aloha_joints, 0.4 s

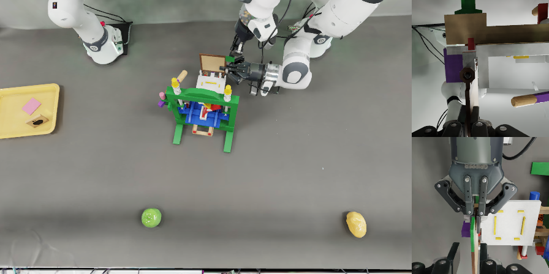R joints 88 49 -35 -50 21 77 -17, 224 110 281, -5 -28 -96, 98 -18 0, 22. L joints 2 24 -33 -152 -107 104 -3, 218 76 170, -20 -98 1, 98 -20 0, 4. Camera 827 39 1061, -32 -4 -95, 0 100 -4
[0.040, 0.423, -0.580, -2.654, -1.864, 1.808, -0.044, 0.05, 1.536, 0.856, -0.614, -0.870, 0.372, 1.336, -0.297, 0.26]

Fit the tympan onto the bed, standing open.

[0.038, 0.435, -0.592, -2.645, -1.876, 1.824, -0.039, 0.00, 1.536, 0.856, -0.614, -0.869, 0.372, 1.336, -0.296, 0.26]
